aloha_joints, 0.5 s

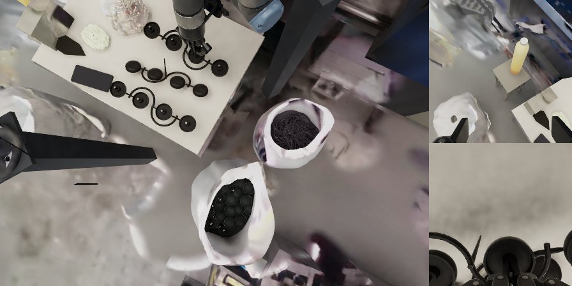R joints 9 -136 -143 16 92 168, 65 -107 118, -5 12 -99, -93 -36 0, 7. L joints -44 -53 -111 -86 70 41, 374 565 708, 47 0 -88, 2 -100 2, 88. Camera -311 -60 861, 10 5 -99, -46 -88 -9
[-0.764, -0.934, -1.933, -1.495, 1.224, 0.712, 1.00, 0.158, -2.373, -2.494, 0.288, 1.600, 2.927, 0.07]

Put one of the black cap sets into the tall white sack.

[-0.764, -0.934, -1.933, -1.495, 1.224, 0.712, 1.00, 0.193, -2.014, -2.550, -0.014, 1.596, 2.960, 0.00]
